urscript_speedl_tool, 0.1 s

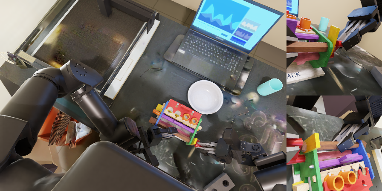R 249 793 -4, -73 67 14, 45 32 84, 15. L 134 808 60, 92 34 20, -23 87 -43, 20. Camera 899, 0 96 28, 100 0 0

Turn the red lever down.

speedl(in_tool([-0.019, -0.025, 0.019, -0.49, 0.00, -0.50]), a=5) # right
rq_move(255) # right
speedl(in_tool([0.000, 0.000, 0.000, 0.00, 0.00, 0.00]), a=5) # left
rq_move(255) # left
